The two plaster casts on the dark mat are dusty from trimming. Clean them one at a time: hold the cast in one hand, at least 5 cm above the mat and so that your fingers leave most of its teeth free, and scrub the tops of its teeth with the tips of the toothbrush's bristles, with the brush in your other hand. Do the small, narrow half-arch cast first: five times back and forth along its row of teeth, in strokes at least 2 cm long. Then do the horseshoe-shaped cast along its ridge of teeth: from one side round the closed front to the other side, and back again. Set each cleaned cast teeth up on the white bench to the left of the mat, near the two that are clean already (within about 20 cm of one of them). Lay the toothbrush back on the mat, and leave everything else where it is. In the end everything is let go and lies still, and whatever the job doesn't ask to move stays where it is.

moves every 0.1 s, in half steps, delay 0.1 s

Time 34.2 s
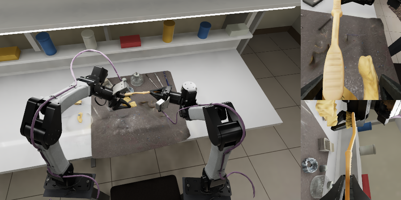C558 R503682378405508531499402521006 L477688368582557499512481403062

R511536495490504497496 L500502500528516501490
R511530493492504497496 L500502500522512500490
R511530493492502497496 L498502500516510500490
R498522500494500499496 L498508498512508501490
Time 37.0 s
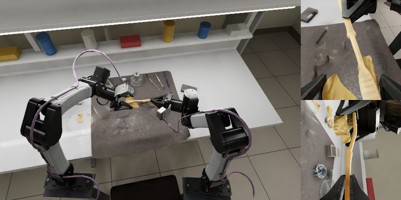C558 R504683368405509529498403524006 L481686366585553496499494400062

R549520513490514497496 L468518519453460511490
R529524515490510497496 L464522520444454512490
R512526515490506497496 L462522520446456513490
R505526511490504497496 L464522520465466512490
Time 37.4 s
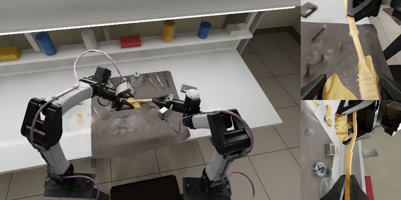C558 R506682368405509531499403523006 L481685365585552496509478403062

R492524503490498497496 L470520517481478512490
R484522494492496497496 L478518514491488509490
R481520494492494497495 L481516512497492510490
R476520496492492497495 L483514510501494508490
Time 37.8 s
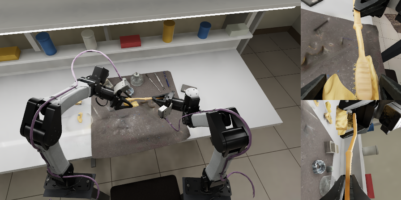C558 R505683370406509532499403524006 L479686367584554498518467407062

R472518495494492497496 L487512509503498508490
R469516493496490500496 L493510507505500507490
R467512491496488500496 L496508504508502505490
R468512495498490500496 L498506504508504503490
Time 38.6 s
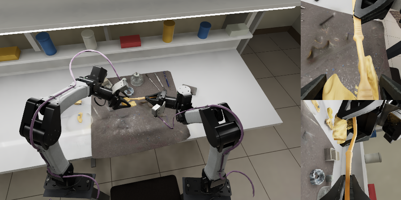C558 R497685372404509525497403524006 L476688368582557500521470407062

R505518527496502500496 L506500499
R513520531496506498496 L504500498496500498490
R517520534496506498496 L502498498
R523524529496508498496 L502496498500502498490
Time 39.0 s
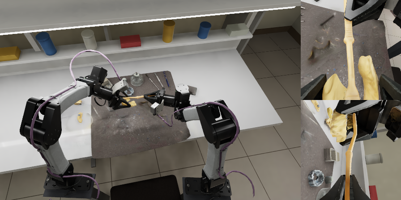C558 R496686376403509524497403524006 L476688369582557501521471407062

R526528521492508497496 L502496496506506499490
R531516511494510497496 L502496496514512499490
R537506508496510498496 L502496496520516498490
R544504505496512498496 L502496498524518498490
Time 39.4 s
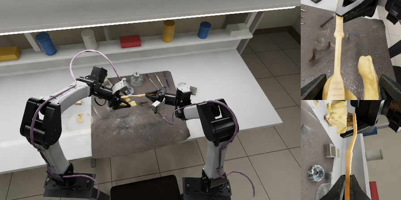C558 R499687378404509527498403524006 L476688369582557500517476404062

R548502501496514498496 L502496498526518499490
R535500496496510498496 L502496498520514500490
R521500494498508498496 L500496498512510499490
R511500495 L500496498506506499490
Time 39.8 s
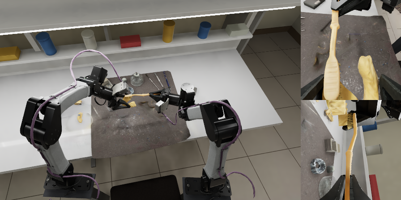C558 R503687379405509529498403525006 L477688369582557500510486402062

R511500495 L500496498
R509500495 L502496498
R509500495 L502496498
R508500497 L502496498
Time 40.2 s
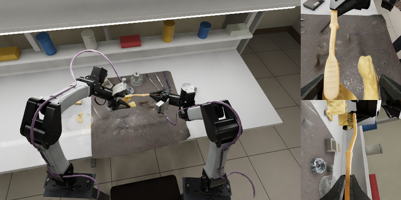C558 R503687378405510530498403525006 L477688368582557500509487401062

R506500499 L500496498
R504500500
R504500502
hold
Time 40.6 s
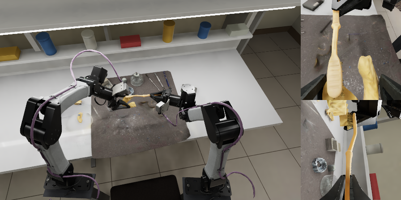C558 R504687377405510531498403526006 L477688368582557500508487401062

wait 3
R502490500502500502496
R500480496504500502496
R498476496
R492474497506498503496
R486480503506496503496 L498504500
R481488506506494503496 L498506500
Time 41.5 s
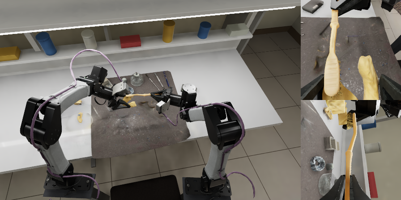C558 R505685378406510532498403525006 L477687368583555499508487401062

R481490506504494502496 L498506500
R483490508504494502496 L498506502
R485494505504494502496 L496506502
R486496503502494502496 L498506502
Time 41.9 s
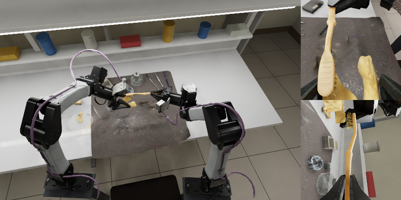C558 R504684379406510533498403524006 L477687368583555499508487401062

R486498503502494502496 L498506500
R486498503502494502496 L498504500
R488498501 L496504502
R490498497 L498504500
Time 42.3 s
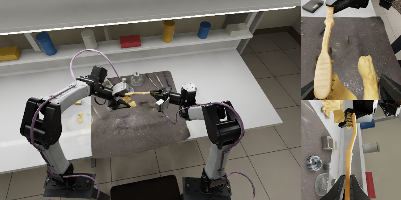C558 R503684379406509532498403524006 L477688368583556499508487401062

R494496495
R498494498
R498496498
hold
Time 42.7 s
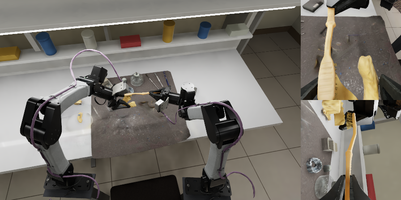C558 R503684379405509530498403523006 L477688368583556500508487401062

hold
hold
hold
hold
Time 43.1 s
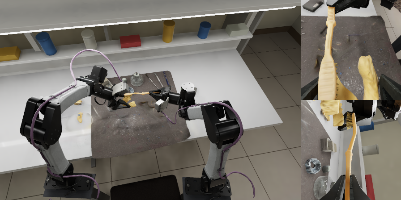C558 R502684379405508530499403523006 L477688368583556499508487401062

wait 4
R500510498498502498496
R501518494496500498496
R503526494494500497496
R503532494492502497496
R488524495494498497496 L500498502498496500490
R472512497500494500496 L500498502494494499490
R467506493500492500496 L500496502504502500490
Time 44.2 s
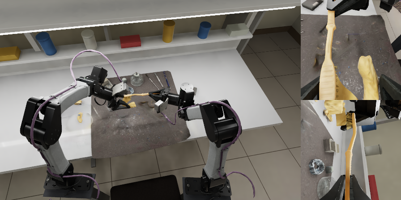C558 R501687378405509529498403525006 L476689368582557499510485402062

R467498491502492500496 L502492504516510500490
R478498480 L504492504522514498490
R484498476500496498496 L502490504524514498490
R489498473498496498496 L502490504518510498490
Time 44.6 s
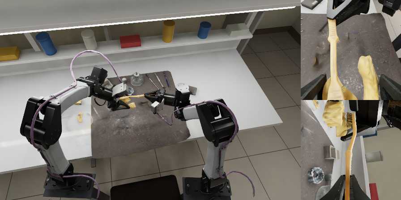C558 R496686376403509524497403524006 L476689368582557499507489401062

R491498467 L504490504512506497490
R498498464496498498496 L504490504506502497490
R502496464 L504488504
R521494470496502498496 L504488504502500496490
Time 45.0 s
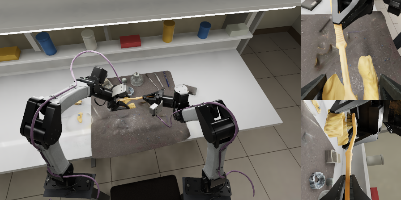C558 R495686373403509523497403525006 L476690368582558499506491401062

R537496476496506498496 L504488504500498496490
R545496476496508498496 L504486504498498496490
R548494481496510498496 L504488504496496496490
R546494485498510498496 L504488502
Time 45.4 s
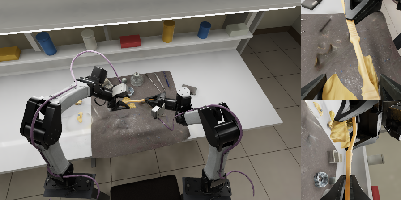C558 R499686369404510525497404527006 L476690368582558500507489401062

R542494484498508498496 L506488503
R539494490498508498496 L504488500502502496490
R539496492498510498496 L504488500504504496490
R539500494498510498496 L504488500510506497490
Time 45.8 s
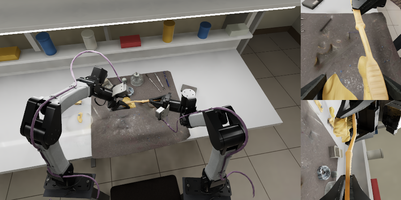C558 R504686369405510529498404528006 L476689368582558500508488401062

R537498494498508498496 L504488500514510497490
R543500496498510498496 L504488500512508497490
R549500495498514496496 L502488502508506497490
R533498495500508496496 L502488502482488496490
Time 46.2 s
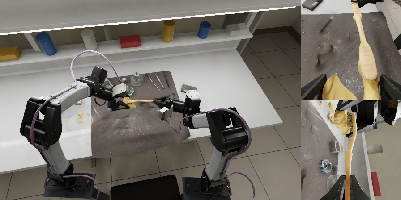C558 R509686369406511534499404529006 L476689368582558500506491401062

R514498499 L504488502458472496490
R484500500502496498496 L504488500452468497490
R466498499502490498496 L504488500454468497490
R462498498502490498496 L504488502470480497490
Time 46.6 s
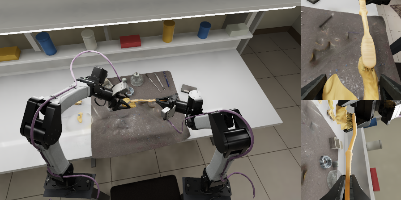C558 R509685369406511534499404528006 L476689368582558500519473406062

R464500496502490498496 L504488502484488496490
R474502497502492498496 L504488502496496498490
R476504500502494498496 L502490502
R474504503502494498496 L502490502504502496490
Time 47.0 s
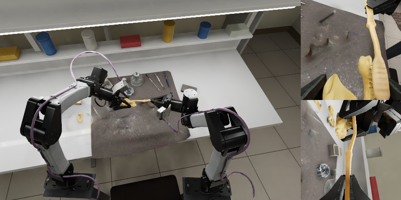C558 R504685369405510529498404527006 L476689368582558500524466409062

R471504505502494498496 L502488502506504497490
R471506507502494498496 L504488502508506497490
R471508505502494498496 L504490500508506499490
R475510509500494498496 L502490502508504499490
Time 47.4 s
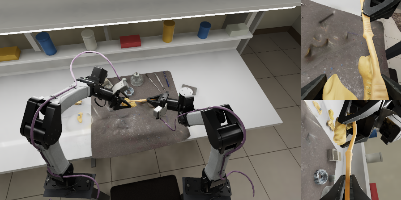C558 R498685369404509525497403526006 L476689368582557500523467409062

R476512514 L502492502506504499490
R489514525 L500490504506502499490
R503514532500504498496 L502492504
R514514538500506498496 L502492502502500498490
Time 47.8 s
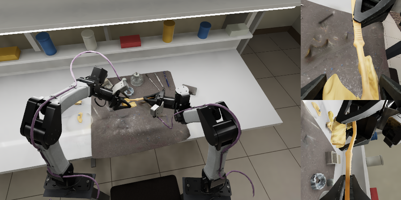C558 R495686373403509523497403525006 L477689368582557500522467408062

R520514536500508498496 L502492502
R524518539498508496496 L500492502504502498490
R524522539498508496496 L500494502506504499490
R523518527498508496496 L500496502514508499490
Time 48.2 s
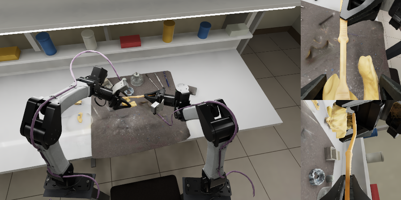C558 R497687378404508525498403525006 L477688368583556500521469407062

R527516515496508496496 L500500500518512500490
R541512508496512496496 L500500498522514500490
R555510508496516496496 L500500498522514500490
R542506500496512496496 L500500498516512502490
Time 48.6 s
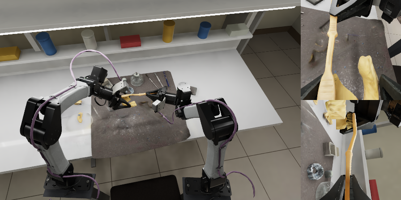C558 R500687380404508528499403524006 L477688368583556500515477404062

R521502492496506496496 L500500500512508501490
R507502491 L500500500506504501490
R505504492
R509504495496504496496
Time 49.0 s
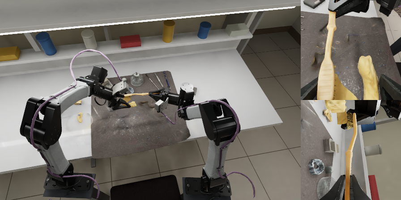C558 R502687380405508529499403525006 L477688368583556500513482403062

R509504495496504496496
R509504495496504496496
R509504495496504496496
R509504495
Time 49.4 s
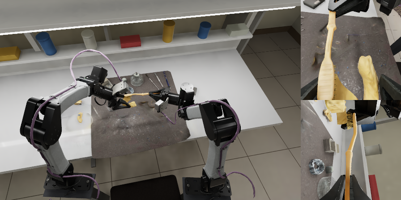C558 R502687379405509530499403526006 L477688368583556500512482402062

R504506496
R502506498
R500508498
R502508498
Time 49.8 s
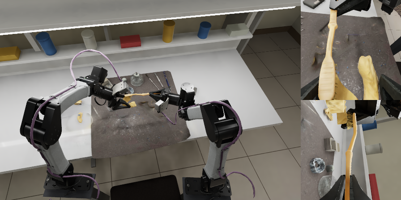C558 R503686379405510530498403525006 L477688368582557500512482402061

R500508498
R500506498
R500506500
R500506500
R500506500
R500506500
R500506500
R504490498502502500496
R508474497506502503496
R541466490504512502496 L484504502504498500490
R573458489504520502496 L468508503506496501490
R586476481484526500496 L430518499508488501490
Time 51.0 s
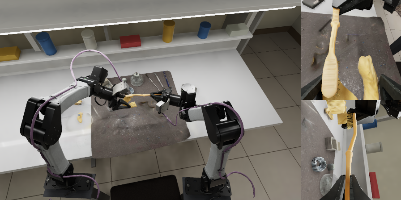C558 R508686376407512534498404528006 L476687369583556501512484402061

R581490478466528500496 L396534491508484503490
R540508468447522503496 L369554480504478504490
R506526458433516503496 L362560476502478504490
R488534457425514504496 L360562472502478504490
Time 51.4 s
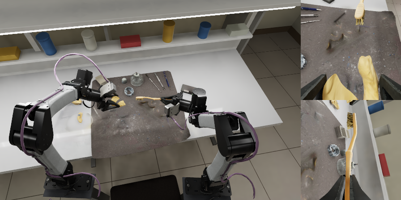C558 R517689371412521542500411546006 L460690369581557514524489404061

R481536454423512506496 L362558472502480502490
R479532454425512508496 L365558468500480502490
R479528454427512509496 L367558464498480502490
R478526456427512509496 L369558460498480500490
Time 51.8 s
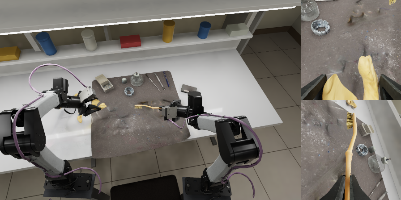C558 R515699362414539533504439579006 L431697369574558532543495410061

R476522455427512509496 L373560461496480498490
R474518459429512509496 L375564461494480495490
R471514465431512509496 L380572459491480493490
R468512477436512512496 L379570463493480493490
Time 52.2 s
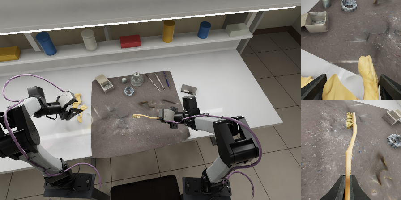C558 R512706353415548522507470595006 L409702368567559546556501417061

R465516486440512512496 L376562471497478494490
R466536500458508514496 L389572481498480496490
R467552513474504515496 L405586484499482494490
R472550519490502515496 L451592485497490492490
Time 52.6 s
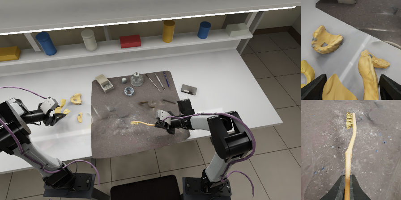C558 R510717347417555509513503599006 L382712366556560558570504429061

R477536524505500515496 L484590484495496489490
R480518520509498515496 L512574481491500487490
R482512516505498513496 L527566477488502483490
R484504514503500510496 L533550473488502481490
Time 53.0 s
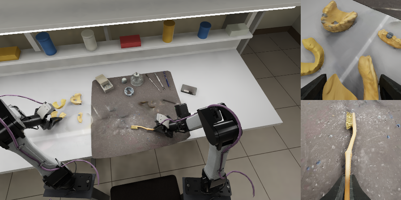C558 R509725347416553508513506599006 L377721367554560560572505430061

R489500513501500508496 L533540473488502481490
R491498513 L531532473490502483490
R491498511 L533530473488502483490
R493498511 L533530473488502483490
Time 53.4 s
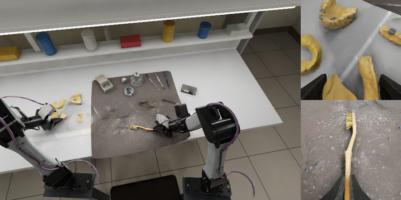C558 R508726347415552507512506599006 L377722367554560559571505430061

R493498511 L535530473488500481490
R493496511 L531526473488500483490
R495496512 L522514480491500487490
R495496512 L511502491497500494490
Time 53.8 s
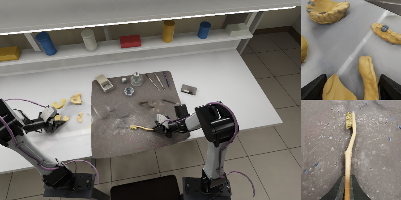C558 R508726347414550507512508599006 L381726364558559556571496430061

R497494510 L504498498
R497494508
R497494506
R497494506
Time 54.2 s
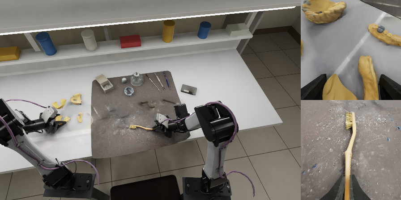C558 R508726348414550507513508599006 L382726363559558556571496430061

R499494506
R500496504
R500496502
R500496502
